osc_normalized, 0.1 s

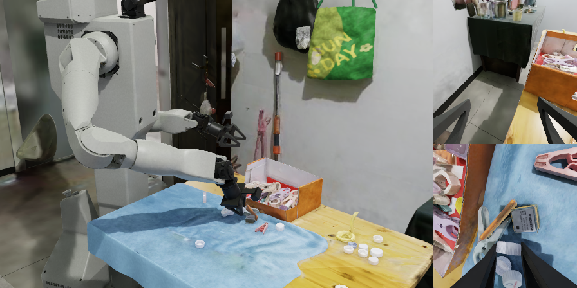R 579 -146 37, 22 42 -88, 0 -90 -43, 31. L 450 248 155, 95 2 -32, 1 -100 -1, 90. Camera 1060 -1711 889, -32 88 -34, 94 35 0

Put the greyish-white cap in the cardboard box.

[0.016, 0.013, 0.084, -0.005, -0.002, 0.004, 0.62, 0.000, 0.000, 0.000, 0.000, 0.000, 0.000, -0.99]
